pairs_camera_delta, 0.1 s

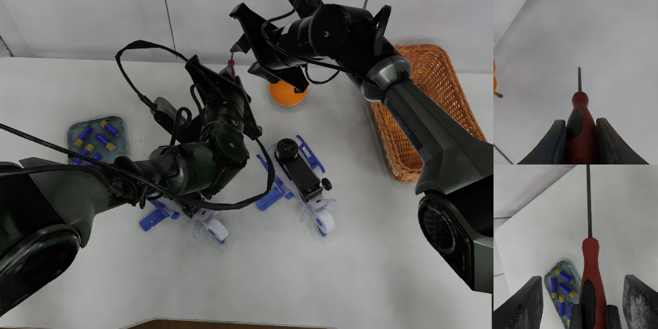R -1 -177 706, -55 -7 83, 63 61 47, 41. L -30 -144 718, 5 -64 77, -62 -62 -47, 17. Camera 761, 0 -48 -88

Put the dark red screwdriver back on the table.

R: position x=-16 y=+1 z=+32 rotation rx=+0.2 ry=+0.5 rz=-0.7 grip=-1 | L: rotation rx=+0.0 ry=+0.1 rz=+0.1 grip=-17
